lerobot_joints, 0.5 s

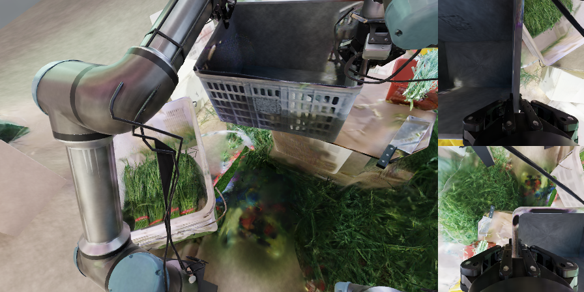R joints 89 -94 100 -111 -94 13, 528 -201 323, 26 -7 -96, 26 96 0, 15. L joints 72 -55 44 -95 -89 -2, 798 191 363, 26 -7 -96, 27 96 0, 14. Camera -5 2 729, 57 26 -78, 15 -96 -22
{"right_j1.pos": 88.8, "right_j2.pos": -94.2, "right_j3.pos": 99.8, "right_j4.pos": -110.9, "right_j5.pos": -93.9, "right_j6.pos": 13.5, "right_grip.pos": 17, "left_j1.pos": 72.4, "left_j2.pos": -55.5, "left_j3.pos": 44.1, "left_j4.pos": -94.5, "left_j5.pos": -89.4, "left_j6.pos": -2.1, "left_grip.pos": 16}

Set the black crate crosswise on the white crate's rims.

{"right_j1.pos": 88.9, "right_j2.pos": -91.4, "right_j3.pos": 94.6, "right_j4.pos": -105.0, "right_j5.pos": -92.8, "right_j6.pos": 12.7, "right_grip.pos": 0, "left_j1.pos": 73.2, "left_j2.pos": -52.4, "left_j3.pos": 38.0, "left_j4.pos": -87.3, "left_j5.pos": -89.6, "left_j6.pos": -3.0, "left_grip.pos": 0}
